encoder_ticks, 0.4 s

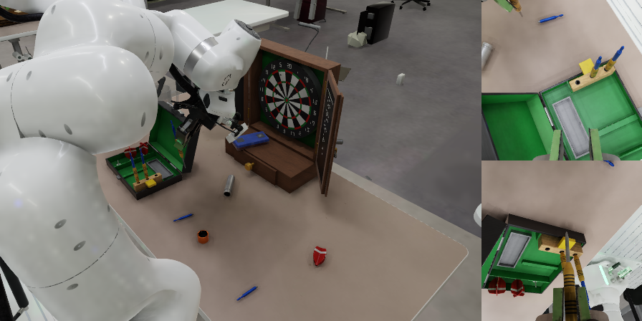R joints -52 -18 84 -117 49 104 81, 346 22 190, -32 38 -87, -88 -46 12, 10. L joints -40 -28 24 -139 -22 110 107, 351 201 215, -22 -48 -85, -91 42 0, 25. Camera -81 -697 720, 54 61 -58, 75 -66 0
1462,1845,3005,722,2600,3229,2971,10,1593,1735,2318,469,1797,3296,3269,25

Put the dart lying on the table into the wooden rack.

1257,1885,3239,719,2738,3252,2794,0,1593,1735,2318,469,1797,3296,3269,24
